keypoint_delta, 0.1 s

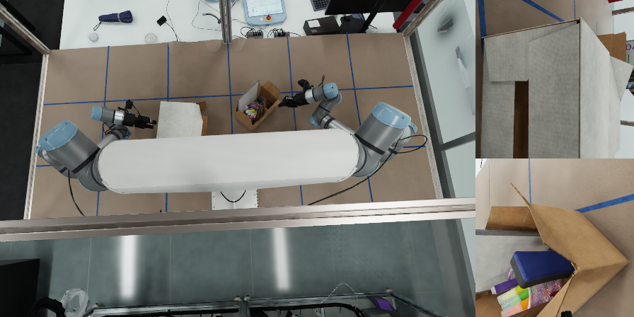R 236 1506 659, -77 64 2, 64 77 -2, 0. L -486 1506 538, 88 47 -6, 47 -88 -3, 87. Camera 1645, -1 98 22, 100 1 0

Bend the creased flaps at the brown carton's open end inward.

R489479508496496501502503501 L500500500498504500503496500
